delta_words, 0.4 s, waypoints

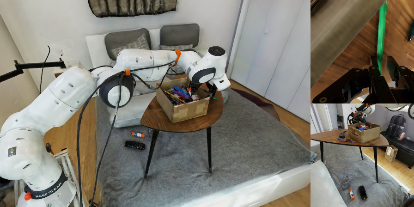R 328 533 806, 22 90 37, 36 -42 83, 16. Camera 552, -1 58 81, 100 1 0

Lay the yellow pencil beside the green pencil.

R left 19 up 81 near 8 tipnear 2 cw 2 tipleft 2 open 1
